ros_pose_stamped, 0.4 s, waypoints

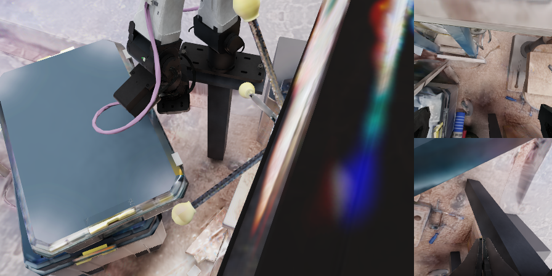R 90 -312 448, -28 -1 -96, -92 -28 27, 0. L 278 273 782, 47 1 -88, -2 -100 -2, 90. Camera 516 -141 1128, -45 -11 -89, -23 97 0
right_pose: {position: {x: 0.0896, y: -0.3123, z: 0.4483}, orientation: {x: 0.793, y: -0.592, z: -0.110, w: 0.088}}
right_gripper: {position: 0.0000}
left_pose: {position: {x: 0.2780, y: 0.2735, z: 0.7820}, orientation: {x: -0.970, y: 0.012, z: -0.243, w: 0.007}}
left_gripper: {position: 0.0896}

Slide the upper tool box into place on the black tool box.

right_pose: {position: {x: 0.1107, y: -0.3315, z: 0.4241}, orientation: {x: 0.775, y: -0.583, z: 0.046, w: 0.239}}
